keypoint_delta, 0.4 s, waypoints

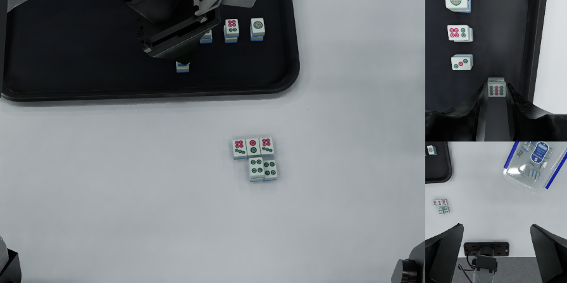R 274 404 386, 0 87 49, 100 0 -1, 87. L -26 669 456, 56 83 5, 8 0 -100, 22. Camera 717, 1 90 43, 100 -1 0

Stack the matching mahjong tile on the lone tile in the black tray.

R500500500 L498508501501498510503498489
